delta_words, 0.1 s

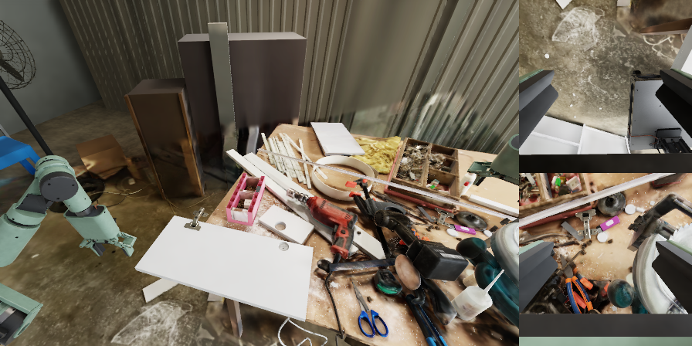R 618 398 432, 38 87 32, 66 0 -75, 75. L -445 621 396, 2 100 1, 100 -2 -3, 75. Base. Camera 661, 0 61 79, 100 0 0

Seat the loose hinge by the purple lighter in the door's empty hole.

R right 0 L right 0 B508506509
